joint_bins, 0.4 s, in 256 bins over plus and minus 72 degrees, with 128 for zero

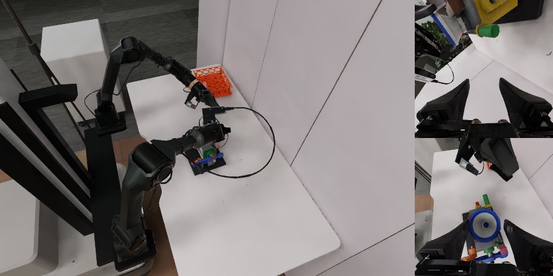R joints 25 110 -80 44 45 -78, 372 -7 171, 15 64 -76, 97 -23 0, 71. L joints -3 118 -70 85 -58 77, 456 103 178, 39 -86 -32, 41 48 -78, 60. Camera 134 -627 959, 22 58 -78, 93 -36 0

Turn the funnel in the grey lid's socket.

128 128 129 128 127 128 81 128 128 128 128 128 128 156
